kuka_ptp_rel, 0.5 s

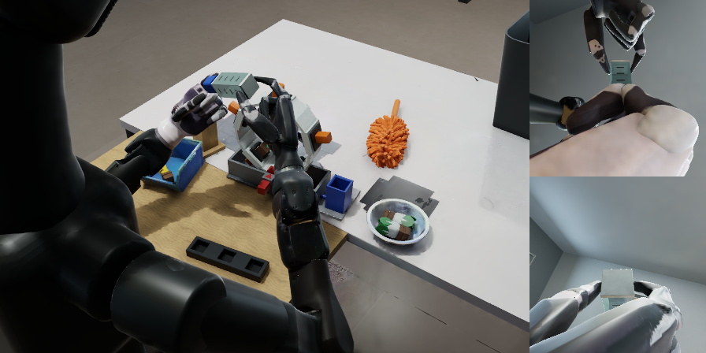R joints -39 -16 31 -9 45 -7 -5, 411 -9 358, -22 70 68, 96 2 28, 31, tips -14 87 168, -12 133 175, -20 99 121, -39 101 117, -57 106 111. L joints -26 12 -8 -6 -50 1 -17, 418 81 324, -23 -64 73, 96 -1 29, 43, tips 8 95 165, 7 157 177, 24 114 117, 31 107 108, 55 106 110. Camera -214 -485 834, 62 44 -65, 57 -82 -2

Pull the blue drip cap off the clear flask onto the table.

R: GRIP(0.0)
L: PTP_REL {A1 -0.05, A2 -0.11, A3 -0.13, A4 -0.58, A5 0.09, A6 0.30, A7 0.40}
